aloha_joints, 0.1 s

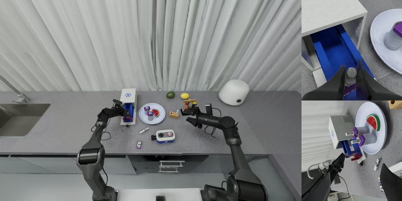R joints -12 78 -71 64 62 13, 356 -184 236, 58 70 -43, -30 -31 -90, 60. L joints 4 105 -88 -43 40 55, 501 228 113, 65 -36 -67, -48 -88 0, 13. Camera -64 31 822, 69 0 -73, -2 -100 -2
[0.070, 1.826, -1.531, -0.749, 0.700, 0.954, 0.13, -0.203, 1.360, -1.235, 1.120, 1.090, 0.224, 0.61]

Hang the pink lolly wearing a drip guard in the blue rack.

[0.066, 1.843, -1.560, -0.745, 0.698, 0.947, 0.00, -0.203, 1.360, -1.235, 1.120, 1.090, 0.224, 0.61]
